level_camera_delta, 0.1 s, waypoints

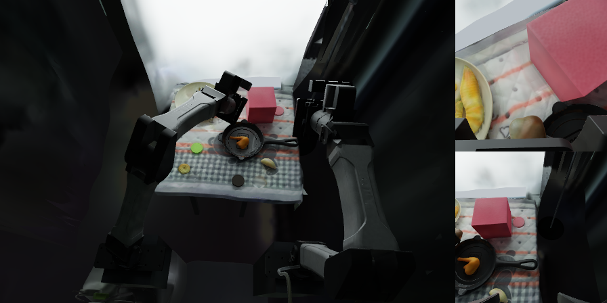R 247 626 428, 4 67 74, 100 0 -5, 73. L 18 793 590, 26 80 54, 86 6 -51, 40. Camera 849, 2 87 49, 100 -2 0

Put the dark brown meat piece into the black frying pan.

R500500500 L549492471505502497460
